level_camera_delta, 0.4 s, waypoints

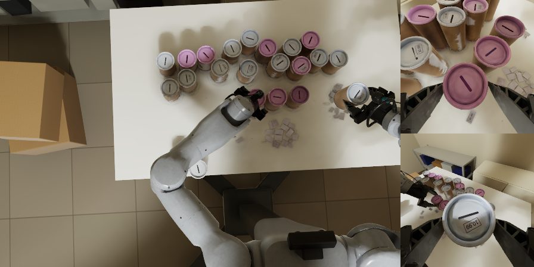R 493 1172 230, -39 71 59, 83 -1 56, 69. L 206 1404 254, 37 87 33, 68 -1 -73, 82. Camera 1490, 0 100 9, 100 0 0

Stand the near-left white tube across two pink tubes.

R500500500500500500489 L446448456502504500501
